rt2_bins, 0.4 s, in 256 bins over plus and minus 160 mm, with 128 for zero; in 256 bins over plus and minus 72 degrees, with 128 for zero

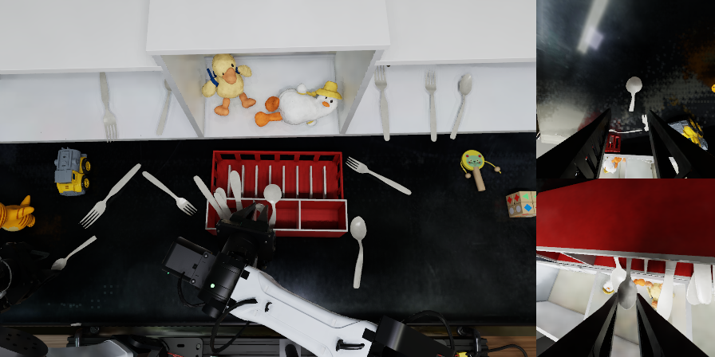R 279 26 145, 77 -27 -58, 23 96 -14, 21. L 180 471 55, 22 -26 -94, 76 65 0, 45. Camera 147 -3 848, 27 2 -96, 0 -100 -2

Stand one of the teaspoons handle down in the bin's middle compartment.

0 128 128 127 128 128 128 208 128 128 128 128 128 128 131
